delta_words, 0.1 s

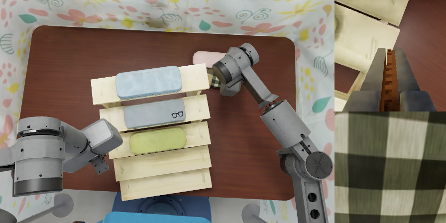R 206 911 275, 1 100 7, -13 7 -99, 67. L -162 666 10, 7 99 -11, -86 1 -50, 0. Camera 940, 0 98 17, 100 0 0

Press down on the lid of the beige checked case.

R left 1 up 1 tipaway 0 open 1 L right 0 tipaway 0
